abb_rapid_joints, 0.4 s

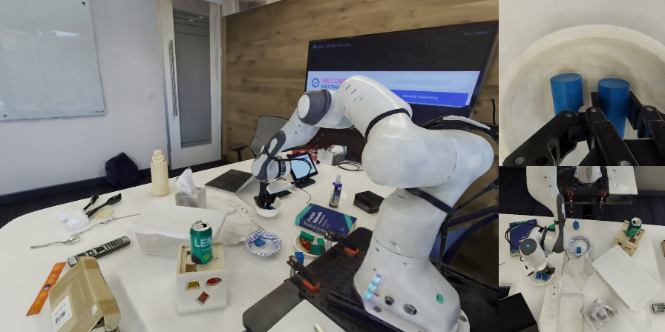R joints -27 66 6 -82 -11 148 -10, 639 -249 26, 0 0 -100, 12 99 0, 29. Camera -100 559 650, 69 -64 -34, -67 -74 4
MoveAbsJ [-26.9,66.2,5.9,-81.8,-10.6,147.9,-9.6], vmax, fine, tool0;
g_MoveTo 29.0;

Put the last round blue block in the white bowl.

MoveAbsJ [-26.7,65.7,5.6,-82.2,-10.7,147.6,-9.3], vmax, fine, tool0;
g_MoveTo 0.0;
